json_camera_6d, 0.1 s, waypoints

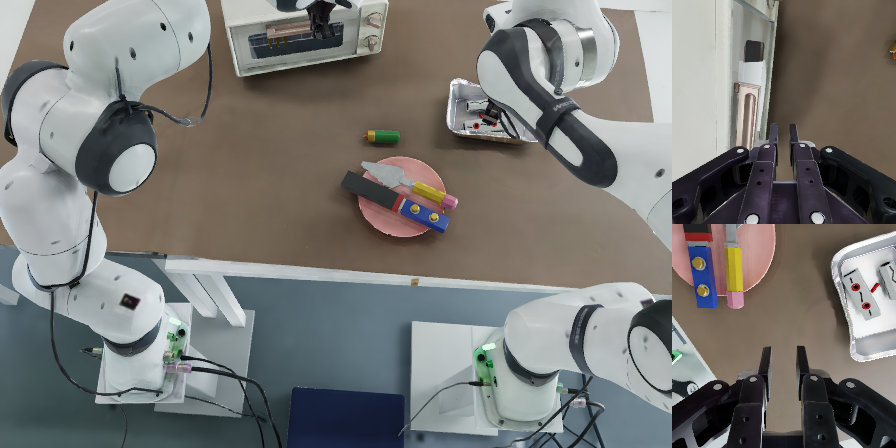R 291 -206 1019, -2 39 92, 45 -82 36, 21. L -41 -404 1130, -8 18 98, 33 93 -15, 13. Camera 1111, 2 -38 -92
{"right": {"position": [0.291, -0.206, 1.019], "rotation": [-0.893, -0.422, 0.156, 0.450, -0.819, 0.357], "gripper": 0.021}, "left": {"position": [-0.041, -0.404, 1.130], "rotation": [0.940, -0.315, 0.131, 0.333, 0.932, -0.145], "gripper": 0.013}}

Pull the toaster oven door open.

{"right": {"position": [0.290, -0.207, 1.020], "rotation": [-0.891, -0.427, 0.157, 0.454, -0.819, 0.351], "gripper": 0.021}, "left": {"position": [-0.075, -0.424, 1.148], "rotation": [0.976, -0.192, 0.106, 0.204, 0.971, -0.122], "gripper": 0.013}}
